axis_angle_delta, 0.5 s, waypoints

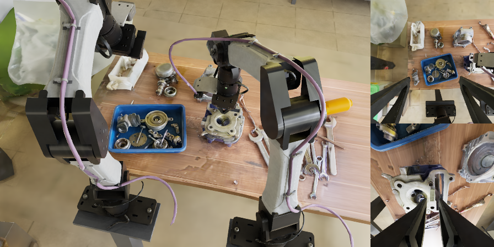R 327 -27 125, 13 0 -99, 99 -5 13, 22. L 278 242 321, 48 -1 -88, -2 -100 0, 90. Camera -307 -51 829, 61 14 -78, 22 -98 0

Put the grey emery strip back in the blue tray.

right position: 0.1 0.1 -1.6; rotation: -0.54 0.55 0.64 0.8; gripper: 1.7
left position: 0.0 0.0 0.0
